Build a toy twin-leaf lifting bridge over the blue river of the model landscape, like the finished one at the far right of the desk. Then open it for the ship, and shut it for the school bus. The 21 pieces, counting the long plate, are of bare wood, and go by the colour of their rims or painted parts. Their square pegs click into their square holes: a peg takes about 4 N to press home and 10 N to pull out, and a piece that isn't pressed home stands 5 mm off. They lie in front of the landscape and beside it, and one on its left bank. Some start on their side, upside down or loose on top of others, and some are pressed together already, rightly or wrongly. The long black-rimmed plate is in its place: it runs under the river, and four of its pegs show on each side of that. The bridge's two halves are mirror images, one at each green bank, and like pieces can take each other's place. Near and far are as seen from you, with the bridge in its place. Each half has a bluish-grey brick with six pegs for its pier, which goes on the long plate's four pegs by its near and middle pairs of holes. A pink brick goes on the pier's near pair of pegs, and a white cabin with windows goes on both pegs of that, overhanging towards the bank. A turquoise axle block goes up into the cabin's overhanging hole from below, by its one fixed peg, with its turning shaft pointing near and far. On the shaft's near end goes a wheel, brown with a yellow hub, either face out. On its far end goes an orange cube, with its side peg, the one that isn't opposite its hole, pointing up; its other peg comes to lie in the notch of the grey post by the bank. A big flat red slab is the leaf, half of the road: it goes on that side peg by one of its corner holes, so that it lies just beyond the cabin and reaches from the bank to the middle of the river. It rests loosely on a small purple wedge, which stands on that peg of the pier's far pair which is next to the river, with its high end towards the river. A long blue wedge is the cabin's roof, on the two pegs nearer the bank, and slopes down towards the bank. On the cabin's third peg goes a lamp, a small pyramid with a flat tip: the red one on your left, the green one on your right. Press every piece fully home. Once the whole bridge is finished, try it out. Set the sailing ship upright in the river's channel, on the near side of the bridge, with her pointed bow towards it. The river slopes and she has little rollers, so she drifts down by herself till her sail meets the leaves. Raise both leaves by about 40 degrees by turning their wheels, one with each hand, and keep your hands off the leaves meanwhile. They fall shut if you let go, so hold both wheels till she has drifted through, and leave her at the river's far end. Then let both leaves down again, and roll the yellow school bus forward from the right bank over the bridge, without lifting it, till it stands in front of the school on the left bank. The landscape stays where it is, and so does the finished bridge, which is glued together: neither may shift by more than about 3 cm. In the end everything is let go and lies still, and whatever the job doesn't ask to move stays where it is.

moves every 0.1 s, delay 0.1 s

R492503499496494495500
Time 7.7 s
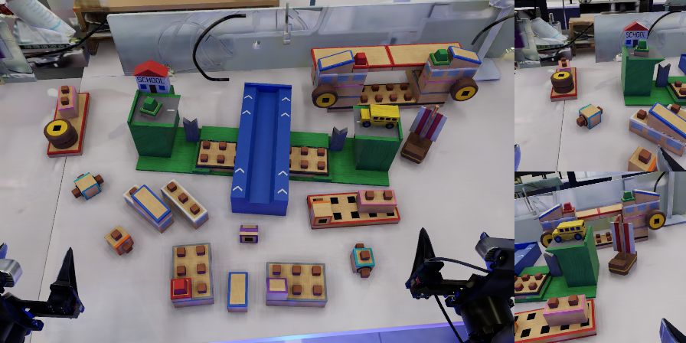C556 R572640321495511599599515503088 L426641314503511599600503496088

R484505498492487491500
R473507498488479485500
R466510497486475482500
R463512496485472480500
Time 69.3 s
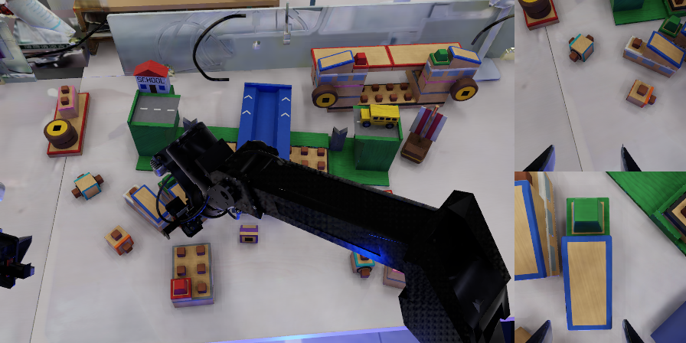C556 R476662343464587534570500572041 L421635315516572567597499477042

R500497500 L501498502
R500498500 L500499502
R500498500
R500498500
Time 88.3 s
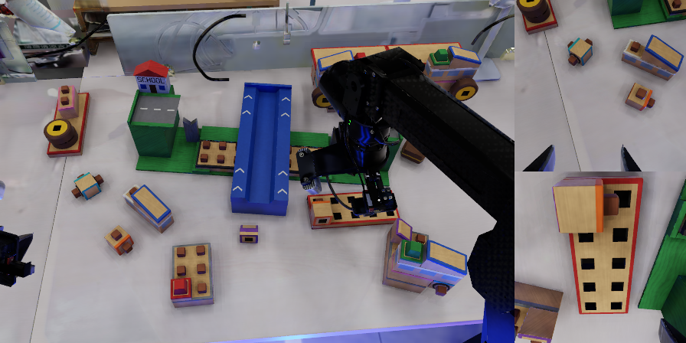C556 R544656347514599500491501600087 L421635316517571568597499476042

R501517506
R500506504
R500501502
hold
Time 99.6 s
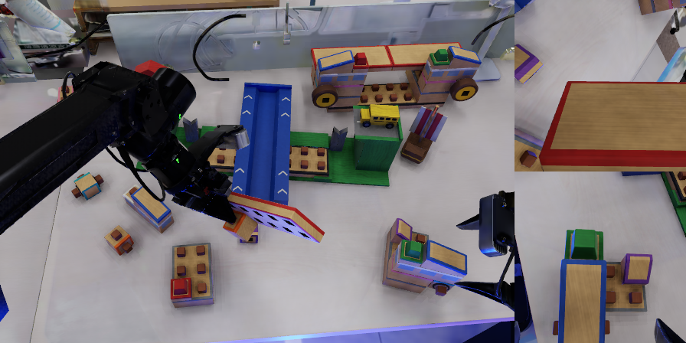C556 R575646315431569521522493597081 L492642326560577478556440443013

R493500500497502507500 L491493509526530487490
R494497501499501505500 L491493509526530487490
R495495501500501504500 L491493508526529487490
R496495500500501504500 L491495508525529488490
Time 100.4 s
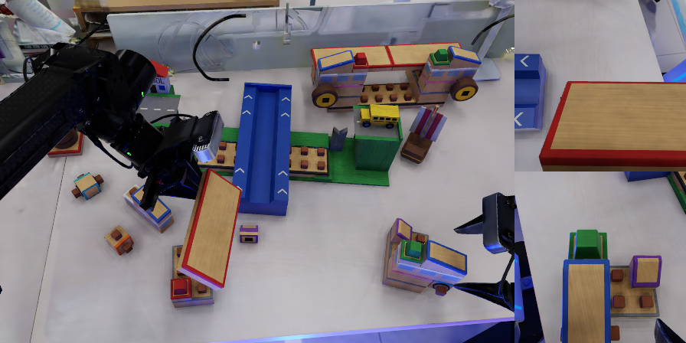C556 R574646314427566518523499597081 L483638334567572482485490402013

L494495504518522490490
L496496502514518492490
L498497500508510495490
L500499498503505498490
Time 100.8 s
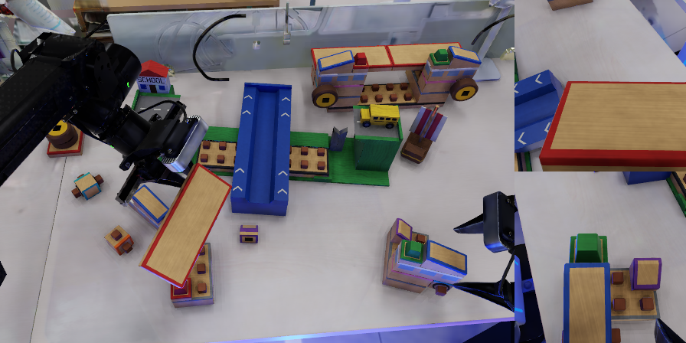C556 R573646314426565518524499597081 L480636337569570481461514409013

L501499498
L501499497
L501500497
L501500497
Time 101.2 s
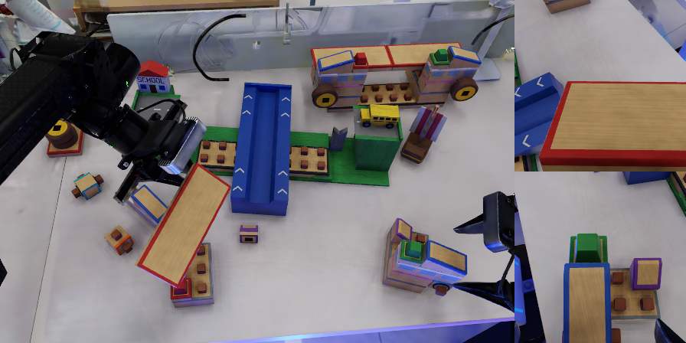C556 R573646314426565518524499597081 L480636337569570481459516410013

L501500498
hold
hold
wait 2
R492506502500500500476
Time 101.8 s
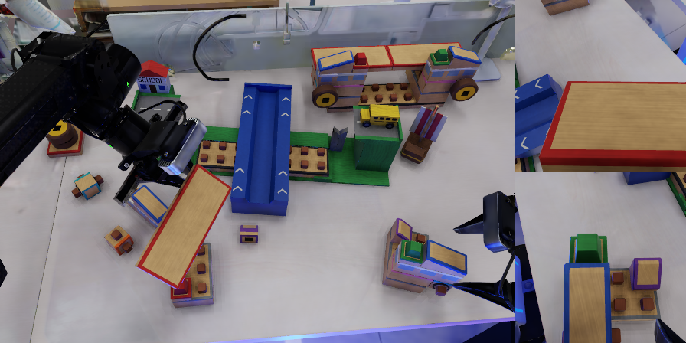C556 R573646314426565518524499597081 L480636337569569480458516410013

R484513504500500500476
R481517506501500500487
R481518508
R485514508
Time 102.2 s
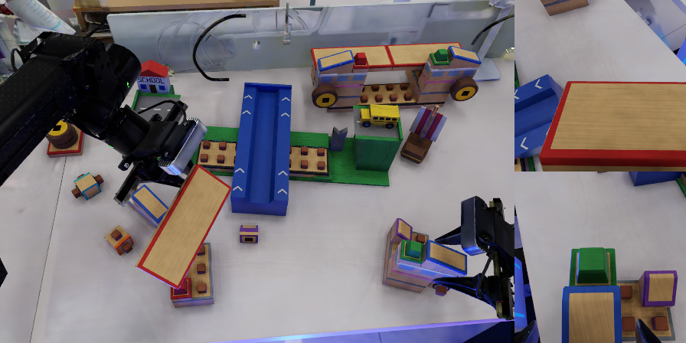C556 R566652315425564517523501597057 L480636337569569480458516410013

R489510508
R495505505
R499502503
hold
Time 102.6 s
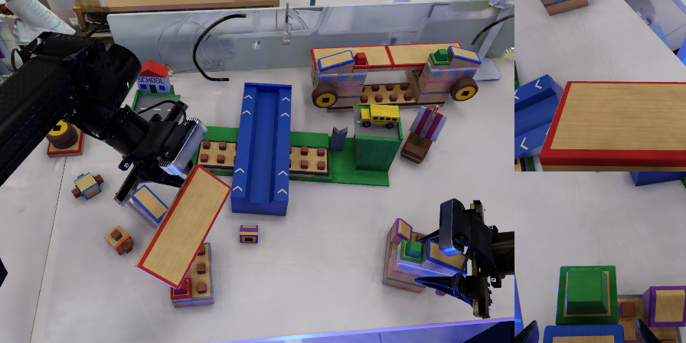C556 R563655317426564518523501597057 L480636337569569480458516410013

hold
hold
R500500501501500500460
R500500501501500500460
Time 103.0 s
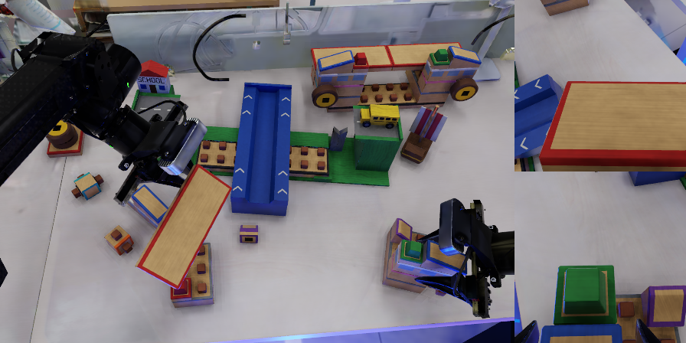C556 R563655317426564518524500597050 L480636337569569480458516410013

R500500500500500500460
R500500500500500499469
R500500500500500499469
R500500500500500499469
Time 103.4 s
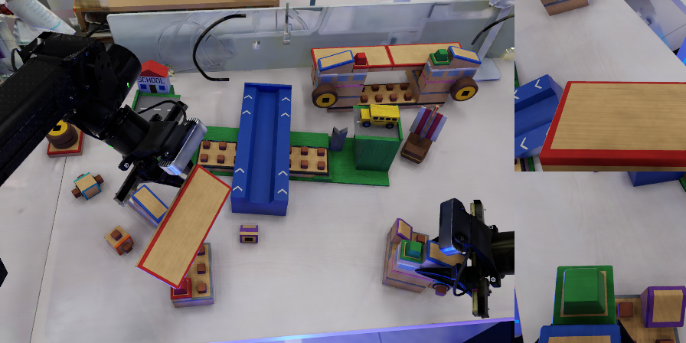C556 R563655317426564518524500597031 L480636337569569480458516410013

hold
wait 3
R500491500
R499482499
R490476497504494502490
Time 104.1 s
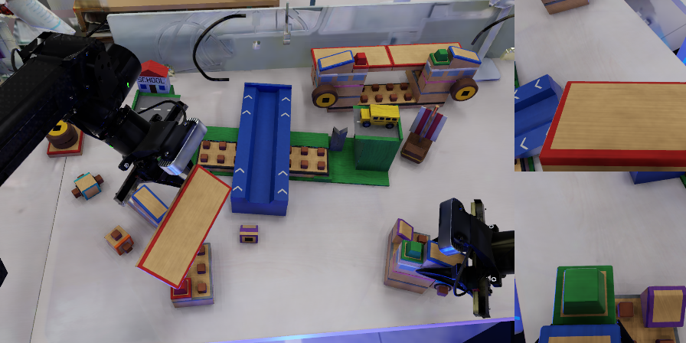C556 R563652317427566518524500597031 L480636337569569480458516410013

R481477494508489503490
R470483490513482503490
R463486489516478504490
R460488488517476505490
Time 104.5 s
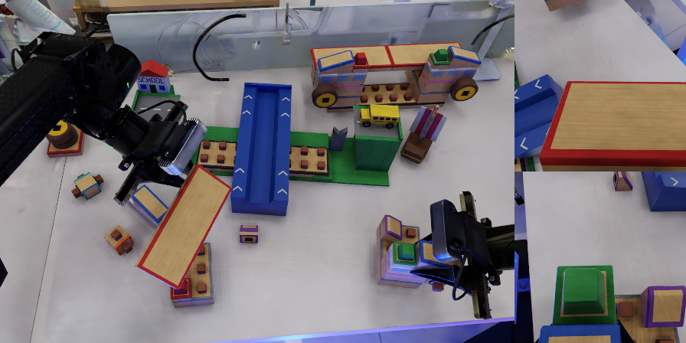C556 R556648313425565511507490599031 L480636337569569480458516410013

R461489489518475505490
R461489489519475505490
R461489489519475506490
R461488488518476506490 L506497495499502500490
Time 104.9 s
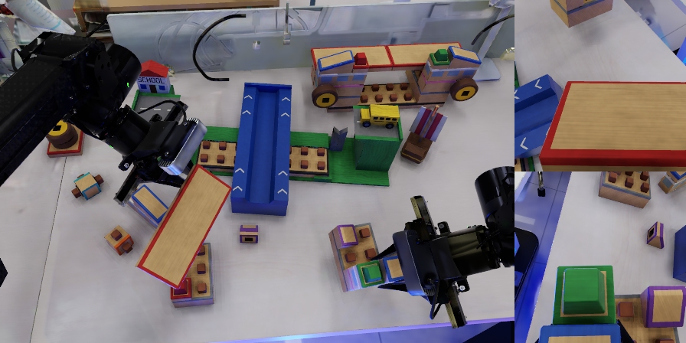C556 R541645306422563497470468590031 L480636337569569480458516410013

R460488488518476506490 L512493490499504500490
R460488488518475505490 L521488482499506500490
R461489489518475505490 L526484478498508501490
R464490491518477505490 L530482474498509501490
